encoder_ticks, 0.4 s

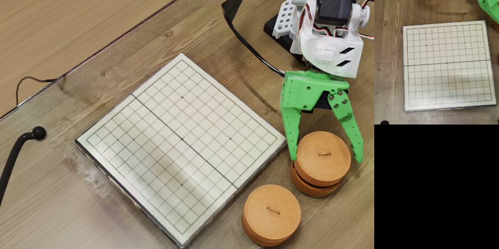R joints -40 -50 77 20 92, 139 127 55, 52 44 -73, 64 -77 0, 59. Camera 396 202 567, -30 -34 -89, -75 66 0
1592,1474,2928,2278,3100,59

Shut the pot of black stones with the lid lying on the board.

1592,1514,2931,2236,3100,54
